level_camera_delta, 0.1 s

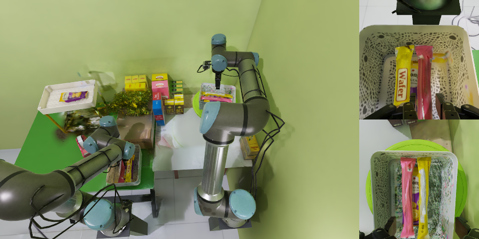R 224 862 852, 14 99 -2, 17 0 99, 87. L -365 1044 400, 2 94 -35, -100 0 -6, 33. Camera 1098, -2 83 56, 100 2 0

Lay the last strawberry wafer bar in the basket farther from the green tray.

R500500500500500500501 L500481500500500500504
